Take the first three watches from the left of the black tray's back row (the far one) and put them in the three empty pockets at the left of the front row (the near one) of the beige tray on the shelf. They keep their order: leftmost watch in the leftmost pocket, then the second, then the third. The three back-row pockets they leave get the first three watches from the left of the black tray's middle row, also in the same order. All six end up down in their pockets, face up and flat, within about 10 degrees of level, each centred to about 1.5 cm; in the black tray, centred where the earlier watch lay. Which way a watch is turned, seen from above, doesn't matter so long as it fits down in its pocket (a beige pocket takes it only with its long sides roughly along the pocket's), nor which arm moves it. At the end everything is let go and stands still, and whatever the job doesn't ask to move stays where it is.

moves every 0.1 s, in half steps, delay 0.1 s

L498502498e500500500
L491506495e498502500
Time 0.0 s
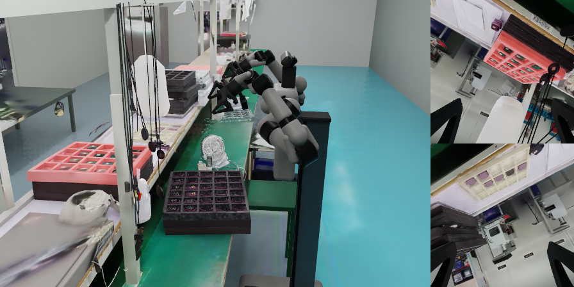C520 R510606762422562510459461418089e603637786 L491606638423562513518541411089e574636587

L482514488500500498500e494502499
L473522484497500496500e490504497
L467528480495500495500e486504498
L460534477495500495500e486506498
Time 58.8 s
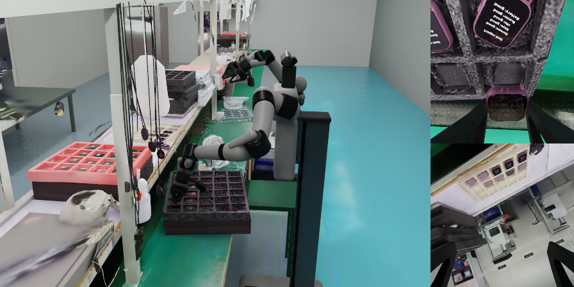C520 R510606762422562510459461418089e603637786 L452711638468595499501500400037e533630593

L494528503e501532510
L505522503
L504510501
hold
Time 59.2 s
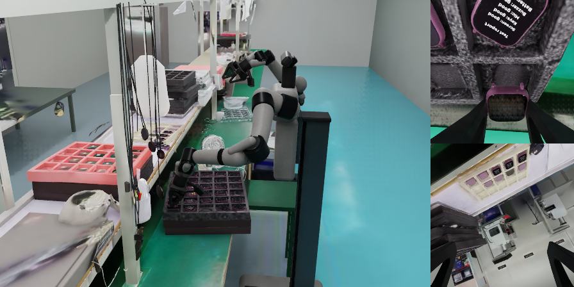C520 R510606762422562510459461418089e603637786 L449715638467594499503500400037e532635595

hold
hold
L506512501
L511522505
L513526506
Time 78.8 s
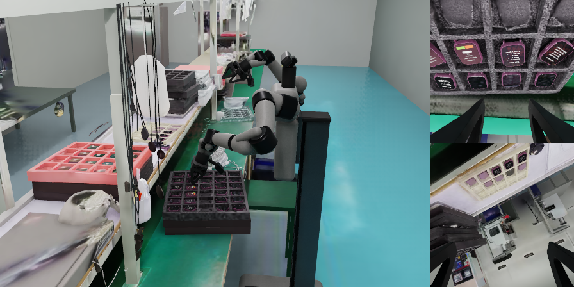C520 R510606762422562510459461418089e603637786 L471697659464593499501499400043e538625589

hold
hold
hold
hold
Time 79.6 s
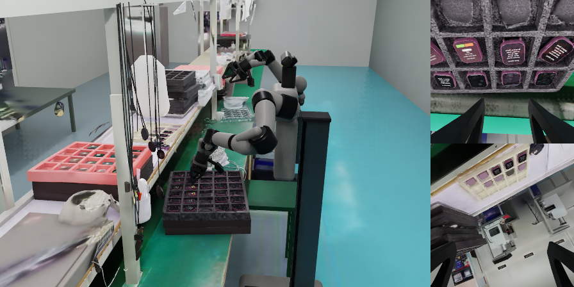C520 R510606762422562510459461418089e603637786 L471697659463593499502499400043e538625589

hold
hold
hold
hold
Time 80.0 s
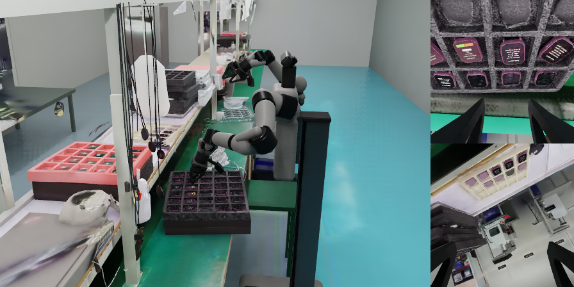C520 R510606762422562510459461418089e603637786 L471697659463593499502499400043e538625589

done
